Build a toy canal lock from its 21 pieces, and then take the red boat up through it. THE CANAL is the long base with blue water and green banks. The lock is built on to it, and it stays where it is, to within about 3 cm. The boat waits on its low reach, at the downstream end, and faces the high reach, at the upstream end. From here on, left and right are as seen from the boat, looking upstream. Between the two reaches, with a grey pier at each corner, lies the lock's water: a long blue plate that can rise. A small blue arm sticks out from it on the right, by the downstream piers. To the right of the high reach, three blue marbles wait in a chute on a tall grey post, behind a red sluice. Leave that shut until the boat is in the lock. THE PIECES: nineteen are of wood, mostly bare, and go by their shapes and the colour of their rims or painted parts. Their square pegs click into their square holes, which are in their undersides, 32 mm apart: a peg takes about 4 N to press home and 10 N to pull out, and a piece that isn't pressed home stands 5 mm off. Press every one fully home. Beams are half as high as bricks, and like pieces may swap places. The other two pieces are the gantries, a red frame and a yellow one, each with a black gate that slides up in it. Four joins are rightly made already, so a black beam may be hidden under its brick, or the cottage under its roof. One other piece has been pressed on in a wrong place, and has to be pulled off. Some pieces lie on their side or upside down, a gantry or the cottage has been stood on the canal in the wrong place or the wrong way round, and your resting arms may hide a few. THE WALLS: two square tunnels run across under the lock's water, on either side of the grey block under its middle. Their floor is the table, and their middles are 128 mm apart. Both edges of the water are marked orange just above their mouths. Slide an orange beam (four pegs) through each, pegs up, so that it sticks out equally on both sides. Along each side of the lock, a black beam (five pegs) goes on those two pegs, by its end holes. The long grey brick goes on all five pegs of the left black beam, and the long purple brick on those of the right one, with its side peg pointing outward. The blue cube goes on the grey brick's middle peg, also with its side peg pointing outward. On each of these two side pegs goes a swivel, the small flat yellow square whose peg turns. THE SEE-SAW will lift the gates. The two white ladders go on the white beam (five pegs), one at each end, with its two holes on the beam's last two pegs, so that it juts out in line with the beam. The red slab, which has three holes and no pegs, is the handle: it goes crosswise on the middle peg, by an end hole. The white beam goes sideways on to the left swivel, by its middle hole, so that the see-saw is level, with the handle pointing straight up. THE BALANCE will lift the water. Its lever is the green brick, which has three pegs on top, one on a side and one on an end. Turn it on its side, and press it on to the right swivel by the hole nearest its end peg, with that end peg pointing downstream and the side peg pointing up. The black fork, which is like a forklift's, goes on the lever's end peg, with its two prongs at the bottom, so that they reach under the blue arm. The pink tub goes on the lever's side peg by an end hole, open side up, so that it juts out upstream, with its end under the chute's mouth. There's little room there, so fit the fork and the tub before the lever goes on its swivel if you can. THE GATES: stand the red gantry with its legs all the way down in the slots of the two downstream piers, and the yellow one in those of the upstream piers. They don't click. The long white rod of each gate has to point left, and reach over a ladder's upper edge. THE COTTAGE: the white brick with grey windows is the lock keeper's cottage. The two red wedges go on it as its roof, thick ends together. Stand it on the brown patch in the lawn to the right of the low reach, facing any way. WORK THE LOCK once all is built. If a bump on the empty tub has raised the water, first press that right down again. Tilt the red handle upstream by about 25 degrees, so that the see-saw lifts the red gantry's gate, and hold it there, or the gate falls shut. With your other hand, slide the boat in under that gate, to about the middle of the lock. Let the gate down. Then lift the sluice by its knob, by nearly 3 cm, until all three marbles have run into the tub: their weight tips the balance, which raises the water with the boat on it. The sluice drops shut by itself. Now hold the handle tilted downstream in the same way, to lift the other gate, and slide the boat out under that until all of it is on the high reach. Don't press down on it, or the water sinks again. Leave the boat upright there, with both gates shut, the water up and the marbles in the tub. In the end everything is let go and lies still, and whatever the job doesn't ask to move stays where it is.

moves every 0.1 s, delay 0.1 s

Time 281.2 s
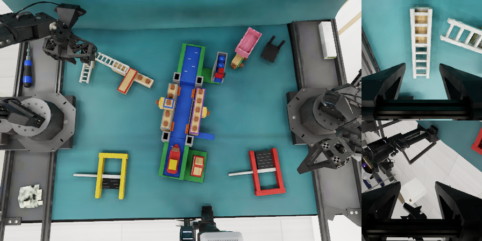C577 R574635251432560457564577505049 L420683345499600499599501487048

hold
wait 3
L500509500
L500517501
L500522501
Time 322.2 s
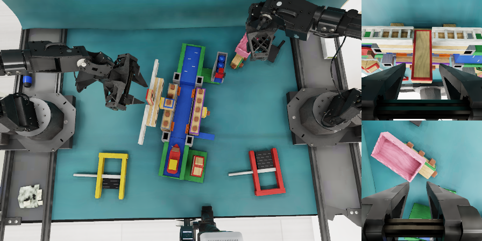C577 R568668356519598509486512402023 L475664308551585488518503598047

R545516542489531496500
R545514536490529497500
R537513525492522498500
R529514516495517499500
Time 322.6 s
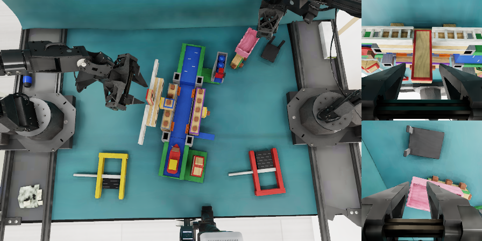C577 R582675368524597492459503409023 L475664308551585488518503598047

R517513506498510500500
R508513501500505501500
R503507497
R502501496
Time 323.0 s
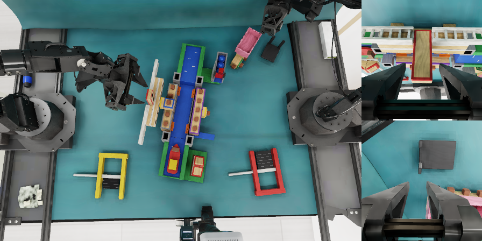C577 R586680370524596488453501412023 L475664308551585488518503598047

R502497496
R502496497
R502496497
R502496497
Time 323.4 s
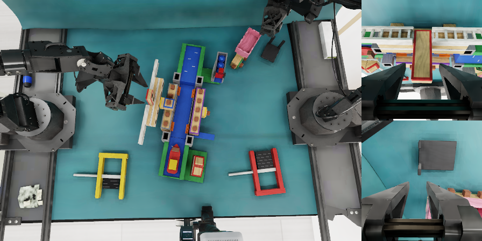C577 R586681370524596488452501412023 L475664308551585488518503598047

R501496498
R501495499
R501496500
R500496501
